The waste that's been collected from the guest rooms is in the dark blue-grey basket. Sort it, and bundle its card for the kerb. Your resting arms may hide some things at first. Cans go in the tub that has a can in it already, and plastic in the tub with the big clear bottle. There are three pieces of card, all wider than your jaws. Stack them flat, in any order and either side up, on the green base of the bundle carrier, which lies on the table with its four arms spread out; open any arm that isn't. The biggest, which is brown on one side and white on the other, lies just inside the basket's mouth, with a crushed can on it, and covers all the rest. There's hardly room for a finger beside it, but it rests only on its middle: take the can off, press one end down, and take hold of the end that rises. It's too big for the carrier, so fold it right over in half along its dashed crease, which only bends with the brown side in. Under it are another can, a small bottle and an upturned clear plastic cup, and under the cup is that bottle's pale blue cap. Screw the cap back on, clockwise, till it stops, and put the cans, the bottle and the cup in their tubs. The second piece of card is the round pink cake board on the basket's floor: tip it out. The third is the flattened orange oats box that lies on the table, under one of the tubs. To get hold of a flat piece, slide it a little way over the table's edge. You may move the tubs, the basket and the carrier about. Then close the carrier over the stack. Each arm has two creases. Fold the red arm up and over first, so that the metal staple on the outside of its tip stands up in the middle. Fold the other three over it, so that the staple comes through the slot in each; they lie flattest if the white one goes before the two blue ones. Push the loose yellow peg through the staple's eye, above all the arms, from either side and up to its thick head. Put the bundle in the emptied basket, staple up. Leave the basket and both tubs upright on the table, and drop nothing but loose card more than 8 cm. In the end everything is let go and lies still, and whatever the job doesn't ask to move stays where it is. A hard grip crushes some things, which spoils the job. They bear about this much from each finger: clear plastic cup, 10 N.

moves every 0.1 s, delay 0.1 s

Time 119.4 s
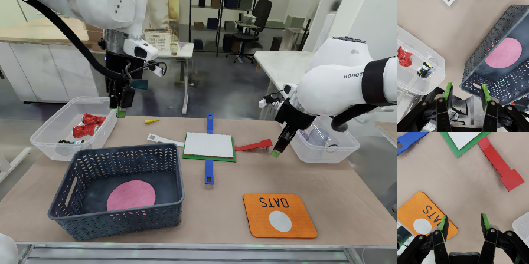C538 R571612370489599505556502583060e616506260 L445583376480597483565500424048e416507275

R481510474500489498500
R481510474500489498500
R480510474500489498500
R480510475500489498500
R480510475500488498500
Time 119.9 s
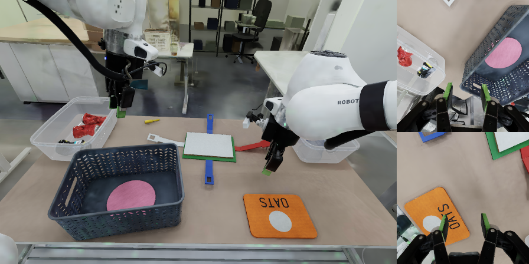C538 R560617357493600502536501593060e618507257 L445583376480597483565500424048e416507275

R480510475500489498500
R480510475500489498500
R480510475500489498500
R480510475500489498500
R480511476500489498500
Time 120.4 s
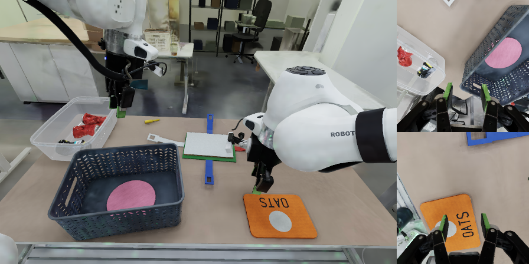C538 R550623343497600501515500599060e618507257 L445583376480597483565500424048e416507275

R480512476500489498500
R488507486500494499500
R493511491500497499500
R494515492500497499500
R491519488
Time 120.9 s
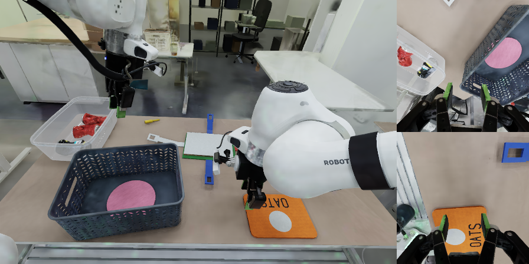C538 R543628335500600500501500600060e617506259 L445583376480597483565500424048e416507275

R494510493
R498507497
R499508498
R498511497500499500500
R498509497
